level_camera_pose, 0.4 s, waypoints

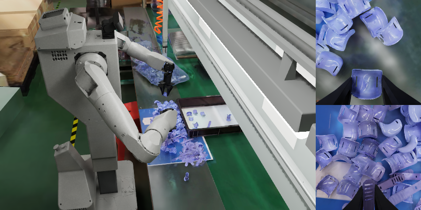R 44 1224 1493, -11 90 41, 97 1 23, 14. L 56 1245 1964, -12 97 -20, -88 -1 48, 38. Camera 1304, 0 56 83, 100 0 0
R511806623489590541597501523014 L514811741488597480412499548038

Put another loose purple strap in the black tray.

R541797642498597526600500507000 L547799724495593463401499512015
